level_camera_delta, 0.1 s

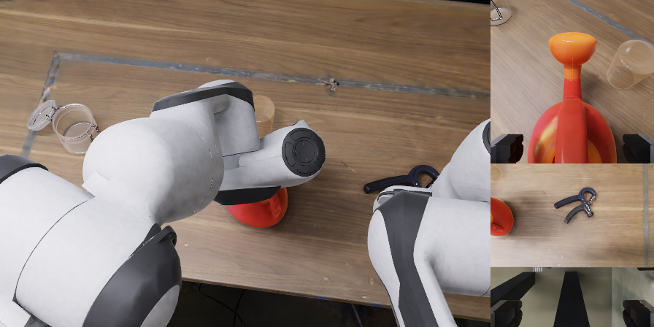R 271 810 275, 2 100 1, 99 -2 -13, 78. L 15 1016 467, -24 91 33, 81 0 59, 77. Camera 1135, 0 91 43, 100 0 0

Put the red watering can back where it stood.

R500500500 L501483493499500500501
